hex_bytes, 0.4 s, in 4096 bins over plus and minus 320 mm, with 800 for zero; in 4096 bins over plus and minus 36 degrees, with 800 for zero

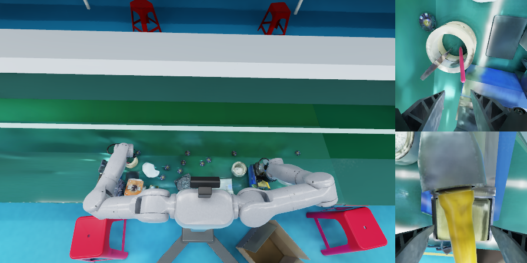R 463 1309 339, 1 100 -5, 100 0 7, 62. L -476 1269 474, -33 93 16, 9 20 -97, 30. Camera 1436, 2 88 48, 100 -2 0

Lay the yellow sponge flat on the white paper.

7FF7FF82E8008008003DD800800800800800800A2A
